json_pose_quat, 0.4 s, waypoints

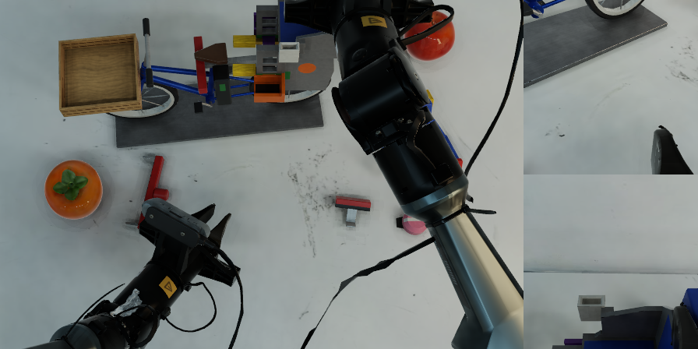R 532 -92 357, 88 3 -48, 3 -100 -1, 14. L 342 60 78, 76 -45 -47, -48 -87 6, 19. Camera 96 -8 934, 34 1 -94, 2 -100 0
{"right": {"position": [0.532, -0.092, 0.357], "rotation": [0.011, -0.860, -0.010, -0.510], "gripper": 0.014}, "left": {"position": [0.342, 0.060, 0.078], "rotation": [0.154, 0.833, -0.200, 0.492], "gripper": 0.019}}

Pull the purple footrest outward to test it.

{"right": {"position": [0.532, -0.089, 0.350], "rotation": [0.009, -0.865, -0.018, -0.502], "gripper": 0.000}, "left": {"rotation": [0.154, 0.833, -0.201, 0.492], "gripper": 0.020}}
